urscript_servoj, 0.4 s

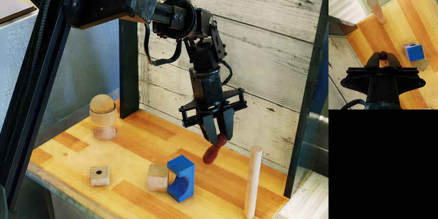R joints 13 39 -13 -15 69 -42, 401 49 90, -3 -28 -96, -88 46 -11, 17. Camera -85 -266 508, 63 54 -55, 65 -76 0
servoj([0.2310, 0.6770, -0.2198, -0.2592, 1.2030, -0.7395])
rq_move(177)

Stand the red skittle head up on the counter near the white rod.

servoj([0.1867, 0.7653, -0.3050, -0.4396, 1.3475, -0.6926])
rq_move(255)
